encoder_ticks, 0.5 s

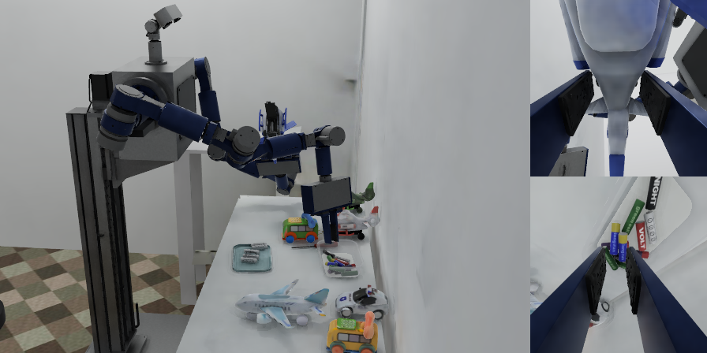R joints -24 94 39 -39 30 93 -100, 552 -187 99, 13 -19 -97, 74 67 -3, 18. L joints -103 -111 76 -57 -115 111 109, 354 86 314, -7 -59 80, -99 -2 -10, 45. Camera 524 -1775 868, -10 93 -34, 99 11 0
1773,3122,2490,1601,2393,3109,914,18,874,780,2916,1398,738,3314,3284,45

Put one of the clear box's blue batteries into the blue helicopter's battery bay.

1761,3178,2522,1769,2328,2988,859,18,874,780,2916,1398,738,3314,3284,0
